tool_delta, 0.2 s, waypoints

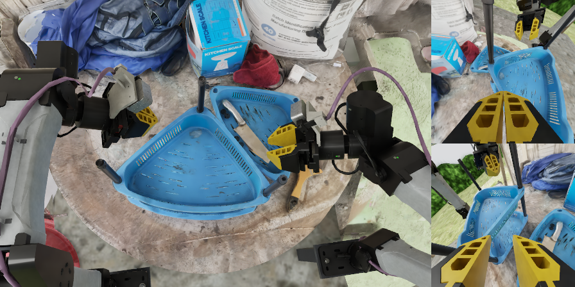R 159 612 200, -93 36 5, 19 37 91, 34. L -85 580 238, 83 54 11, 22 -16 -96, 0. Camera 830, 6 95 32, 100 -7 0

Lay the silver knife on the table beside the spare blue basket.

R506546515481481504500 L501493485504498506500
